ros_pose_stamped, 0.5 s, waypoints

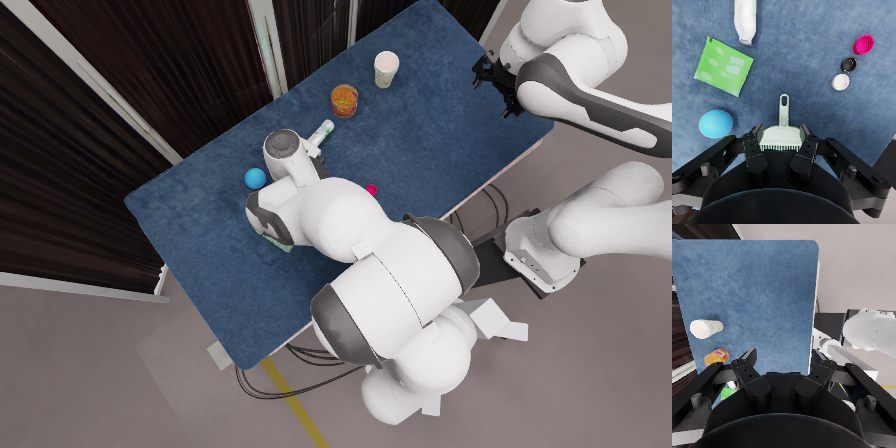R 336 -251 316, 1 0 -100, -100 -2 -1, 85. L 490 215 91, 1 0 -100, -94 -33 -1, 58. Camera 157 336 1144, 18 -15 -97, -60 -80 1
right_pose: {position: {x: 0.3365, y: -0.2509, z: 0.3158}, orientation: {x: -0.715, y: 0.699, z: -0.006, w: 0.003}}
right_gripper: {position: 0.0849}
left_pose: {position: {x: 0.4899, y: 0.2146, z: 0.0907}, orientation: {x: -0.816, y: 0.579, z: -0.002, w: 0.004}}
left_gripper: {position: 0.0581}

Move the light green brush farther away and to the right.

left_pose: {position: {x: 0.4875, y: 0.2159, z: 0.1402}, orientation: {x: -0.816, y: 0.578, z: 0.000, w: 0.000}}
left_gripper: {position: 0.0848}
